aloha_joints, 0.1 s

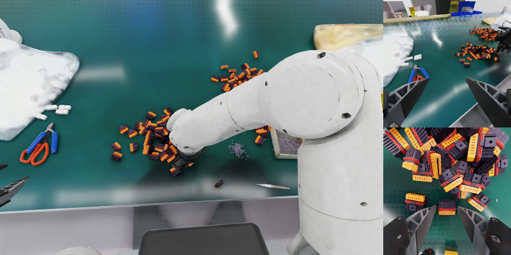R joints -141 95 124 -106 163 31 -16, 317 -2 19, 0 0 -100, 66 -75 0, 46. L joints 146 -44 -169 -101 -31 29 -80, 252 501 183, 69 -41 -60, -50 -86 1, 80. Camera 85 10 713, 48 -3 -88, -6 -100 0
[2.543, -0.767, -2.951, -1.756, -0.545, 0.502, -1.392, 1.00, -2.454, 1.654, 2.171, -1.857, 2.843, 0.542, -0.286, 0.57]

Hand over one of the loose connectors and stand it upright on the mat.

[2.543, -0.767, -2.951, -1.756, -0.545, 0.502, -1.392, 1.00, -2.482, 1.636, 2.184, -1.854, 2.832, 0.539, -0.315, 0.55]
